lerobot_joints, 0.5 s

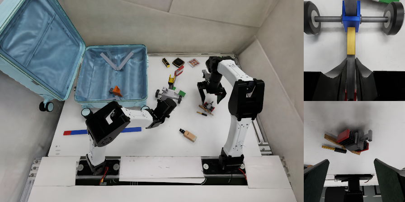R joints 4 122 101 -77 1 1, 340 -288 67, -14 -2 -99, 4 -100 2, 83. L joints -56 112 58 15 -30 -22, 326 -35 27, 79 -27 -55, -32 -95 -1, 14. Camera -115 39 850, 51 0 -86, -1 -100 -1
{"right_j1.pos": 3.5, "right_j2.pos": 122.1, "right_j3.pos": 100.7, "right_j4.pos": -76.8, "right_j5.pos": 0.7, "right_j6.pos": 1.1, "right_grip.pos": 87, "left_j1.pos": -56.0, "left_j2.pos": 111.8, "left_j3.pos": 58.0, "left_j4.pos": 14.9, "left_j5.pos": -30.1, "left_j6.pos": -21.8, "left_grip.pos": 15}

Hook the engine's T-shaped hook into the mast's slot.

{"right_j1.pos": -1.3, "right_j2.pos": 120.0, "right_j3.pos": 98.7, "right_j4.pos": -76.0, "right_j5.pos": -3.3, "right_j6.pos": 22.9, "right_grip.pos": 88, "left_j1.pos": -56.0, "left_j2.pos": 111.8, "left_j3.pos": 58.0, "left_j4.pos": 14.9, "left_j5.pos": -30.1, "left_j6.pos": -21.8, "left_grip.pos": 0}
